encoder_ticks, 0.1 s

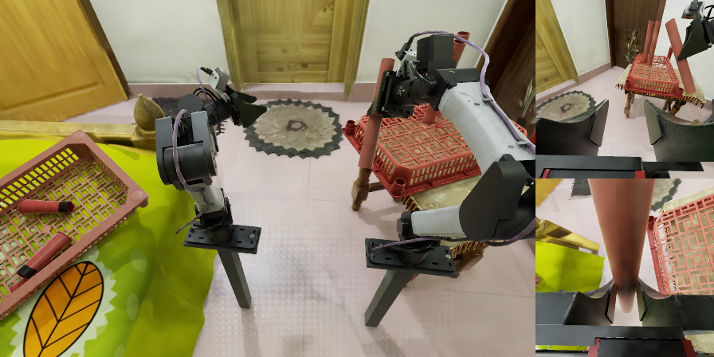R joints 9 58 61 -39 -17 12, 278 -146 258, 71 41 -57, 25 -90 -34, 31. L joints 20 69 21 78 70 -30, 290 180 264, 60 -78 17, -79 -61 2, 61. Camera -406 2 720, 66 16 -73, 16 -98 -7
2155,2708,2744,1601,1858,2190,31,2278,2829,2284,2940,2847,1707,61

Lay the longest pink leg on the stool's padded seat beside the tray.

2062,2691,2727,1492,1869,2184,0,2278,2829,2284,2940,2847,1707,62
